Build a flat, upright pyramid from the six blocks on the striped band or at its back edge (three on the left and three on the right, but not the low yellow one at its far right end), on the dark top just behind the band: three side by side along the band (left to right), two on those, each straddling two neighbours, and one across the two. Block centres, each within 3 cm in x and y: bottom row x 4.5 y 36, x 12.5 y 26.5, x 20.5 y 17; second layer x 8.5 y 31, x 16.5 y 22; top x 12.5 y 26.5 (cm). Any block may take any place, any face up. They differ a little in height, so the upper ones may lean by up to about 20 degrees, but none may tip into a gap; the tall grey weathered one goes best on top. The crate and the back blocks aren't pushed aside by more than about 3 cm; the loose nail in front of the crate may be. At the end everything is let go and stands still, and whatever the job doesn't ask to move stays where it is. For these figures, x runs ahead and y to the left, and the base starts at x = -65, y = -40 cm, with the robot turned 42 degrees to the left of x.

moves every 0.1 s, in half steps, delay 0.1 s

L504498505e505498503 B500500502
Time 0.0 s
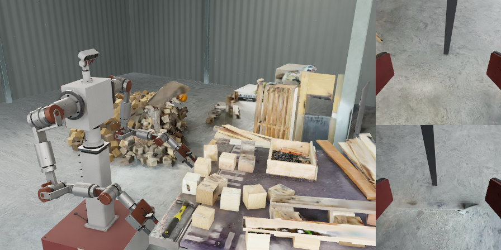C520 R462772601569570480471501404085e330730635 L511780807571568480472502404084e381732852 E500534

R499500504 L514490517501500502500e519496515
R499500504 L523484533500498508500e536494529
L533474551501496510500e554488540
L539462565502496512500e567482553
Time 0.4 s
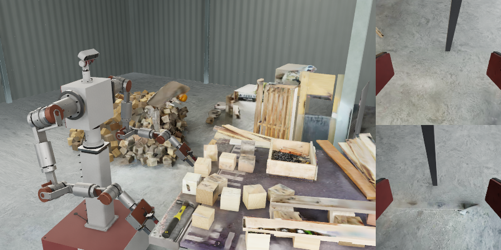C520 R462772601569570480472501404085e331730635 L513779813568571481473500404084e385731855 E500534

L542448575503498516500e580472563
L541432579503498518500e589462571
L536418581502500520500e593452576
L527404582502502520500e594440580
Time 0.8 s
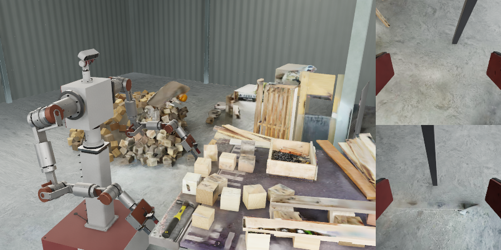C520 R462772601569570480472501404085e331730635 L521767831555582484476497403084e403723871 E500534

L517386581502504520500e592428580
L501374577505508522500e588418581
L490366574507510521500e581408579
L474360573508512520500e572402576
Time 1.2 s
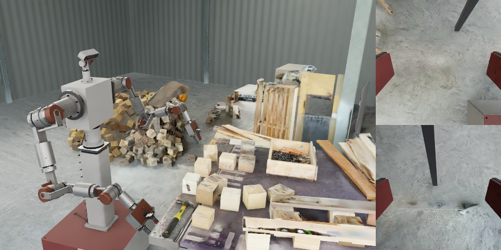C520 R462772601569570480472501404085e331730635 L520742847540590484472495404084e420707887 E500534

L461358571508514520500e560398571
L452362567510516518500e548398567
L445370565511516515500e535404560
L444384561511514515500e524412551
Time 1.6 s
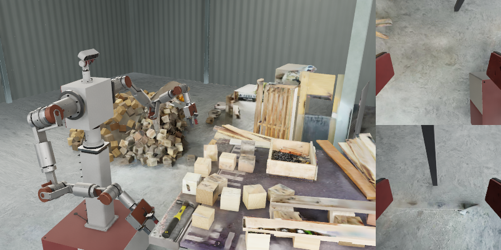C520 R462772601569570480472501404085e331730635 L509715861524596486462496408084e430688901 E500534

L445398553510512513500e517420543
L453416544509510510500e509434535
L465438534508508506500e504454526
L479464519505504503500e500472515
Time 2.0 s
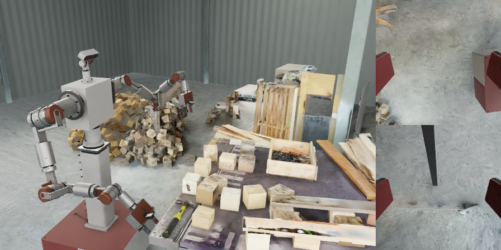C520 R462772601569570480472501404085e331730635 L498698871514599491455499411084e433675908 E500534

L494486506e500488506
L503496501
L503498501
hold
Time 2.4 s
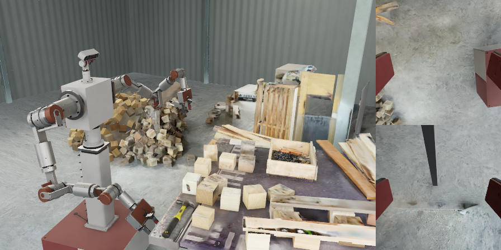C520 R462772601569570480472501404085e331730635 L497696872514599492454499411084e433673909 E500534

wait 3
R498494492e500498494
R496472472504502499500e499494471
R489442445506502500500e501488441
R479412425508502500500e499478415
R469386415509502501500e495468395
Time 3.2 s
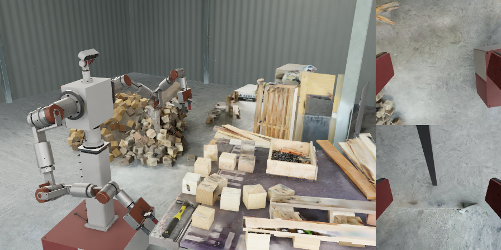C520 R459761592569571483471506405085e330726623 L497696872514599492455499411084e433672909 E500534

R457366417509498501500e492456381
R443350425507494502500e486442374
R425346440504492507500e479430372
R409348455501490510500e474420376
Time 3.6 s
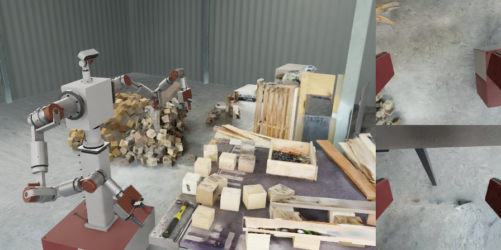C520 R448731578567574490474511404085e327716600 L497696872514599492455499411084e433672909 E500534

R394356470498486513500e466414385
R384372484495486516500e462410397
R378392492491488519500e458412412
R381416495491488519500e460420431
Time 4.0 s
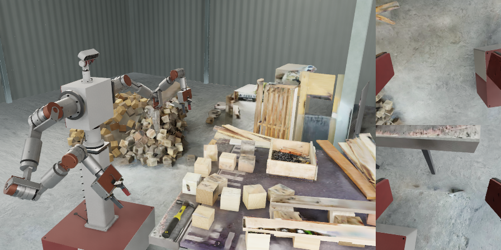C520 R427707575560580495482507402085e321701580 L497696872514599492455499411084e433672909 E500534

R396436496491490518500e463432449
R420456498492494515500e472448463
R453474498494498508500e483468478
R482490497e493488492
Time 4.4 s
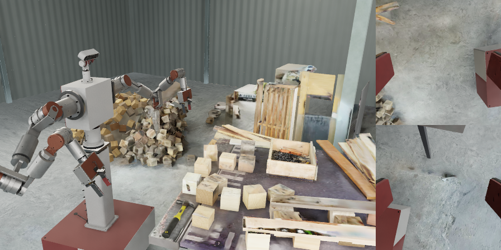C520 R408695574551586493487500401085e314688570 L497696872514599492455499411084e433672909 E500534

R496498499
hold
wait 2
Re484480488
Re467458475
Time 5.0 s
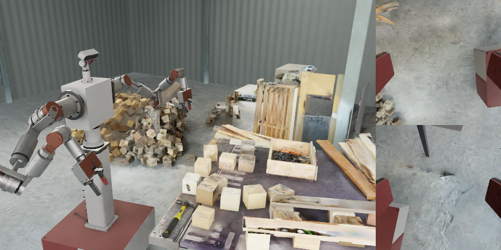C520 R407694575550586493487499401085e312685568 L497696872514599492455499411084e433672909 E500534

Re459446471
Re459442471
Re458434471
Re453426471
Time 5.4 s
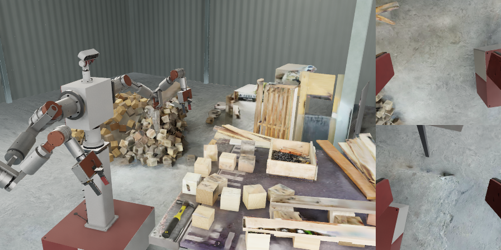C520 R407694575550586492488498401085e307678564 L497696872514599492454499411084e433672909 E500534

R495502497e453420469
R494502495e453416471
R492504496e456416472
R492506496e452412481
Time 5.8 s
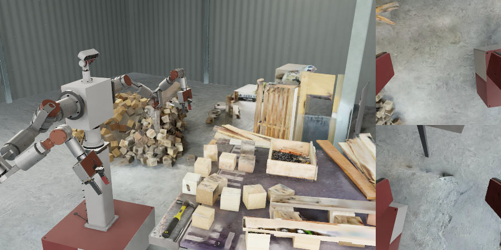C520 R408693575550586492489497401085e302667560 L497696872514599492454499411084e433672909 E500534

R492506496504504501500e448404487
R492512496e447402491 L500496500
R490528495504504501500e444410494
R488542495506506500500e441416499 L500506500
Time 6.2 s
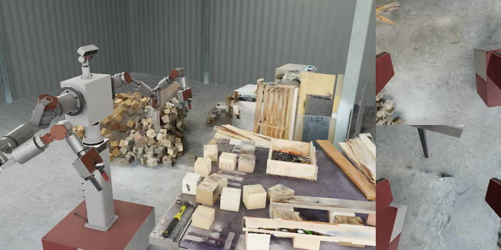C520 R408688575550586491490496401085e299656559 L498694872514599492455500411084e431668909 E500534

R488550495506506500500e442420501 L500512500
R486556494509506501500e444426503 L500514500
R484560495508506500500e447428504 L498516501
R484560495508506500500e451432505 L498516501
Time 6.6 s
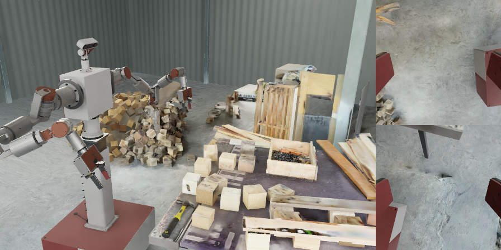C520 R409687575550586491490496401085e296645559 L498693872514599492454499411084e427663909 E500534

R482556495508506500500 L498518501
R482550497509506501500 L498518501
R480528496507506502500 L500520500
R484510495506508500500 L501518502
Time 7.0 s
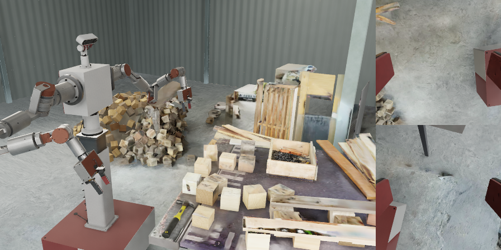C520 R408693575550586492491496401085e293640559 L497693872514599492454500411084e425661908 E500534

R484510495508508500500 L500514500
R486510494508506500500 L500508500
R484510495508506500500
R485514498505504503500
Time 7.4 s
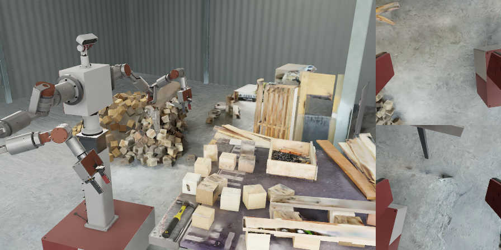C520 R408692575551585492489497401085e292639559 L497695872514599492454500411084e424662908 E500534

R487518500504502505500
R490516501
R492510502
R496506501
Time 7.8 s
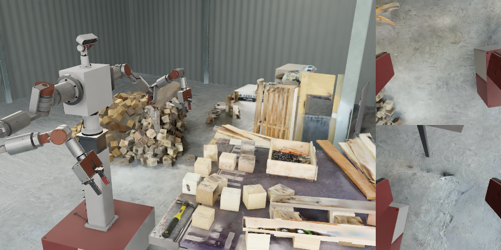C520 R407693575550586493488498401085e291638559 L497695872514599492454500411084e424662908 E500534

hold
hold
E500618
E500618
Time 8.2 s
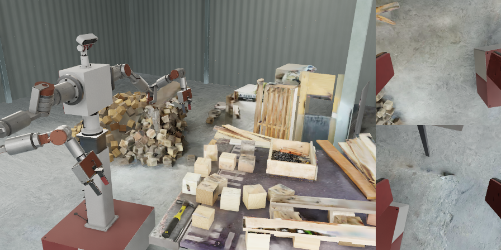C520 R407694575550586493488499401085e291638559 L497695872514599492454500411084e424662908 E500540

E500576
E500521
hold
hold
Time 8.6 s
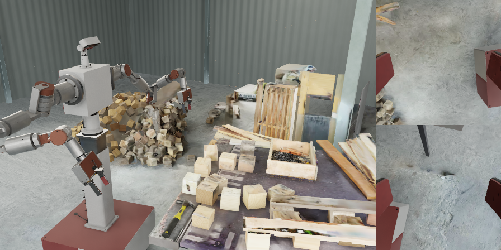C520 R407694575550586493488499401085e291638559 L497695872514599492454500411084e424662908 E500557

B505500500
B510500500
B515500500
B518499500
B520499500
